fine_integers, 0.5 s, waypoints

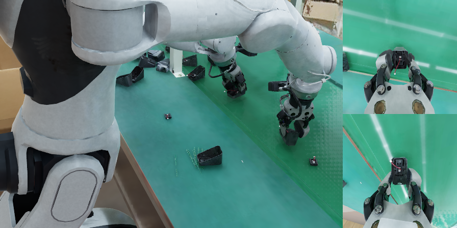R 539 -114 37, 5 16 -99, 96 -28 0, 37. L 543 182 33, 48 12 -87, 23 -97 0, 37. Camera -146 -835 696, 33 77 -54, 92 -39 0
53890,-11377,3677,-24280,-18276,-2001,3704,54315,18221,3299,-29551,-3479,-7819,3664

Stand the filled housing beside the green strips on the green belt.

53943,-11034,2726,-24211,-18175,-2114,0,54424,18049,2306,-29529,-3582,-7851,0
